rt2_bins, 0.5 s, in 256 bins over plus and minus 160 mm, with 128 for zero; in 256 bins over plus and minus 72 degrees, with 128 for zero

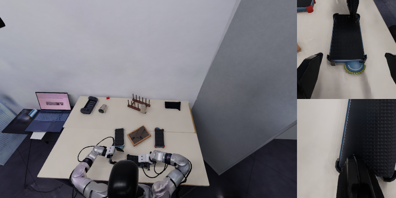R 223 -73 32, -3 43 -90, 100 6 -1, 0. L 256 103 83, -11 -90 -42, -99 12 1, 82. Camera -101 -68 1036, 70 -3 -71, -2 -100 2

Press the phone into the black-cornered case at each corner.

0 125 124 123 126 130 127 255 128 128 128 128 128 128 0
